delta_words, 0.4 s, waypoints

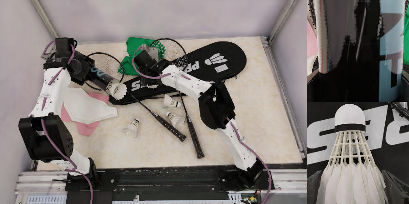R -39 873 598, -8 78 62, 99 -1 14, 52. L -307 756 572, -13 78 61, 48 -48 73, 63. Camera 953, -3 88 48, 100 4 0

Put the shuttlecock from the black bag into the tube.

R right 17 up 52 near 28 tipaway 1 ccw 13 close 5 L close 40
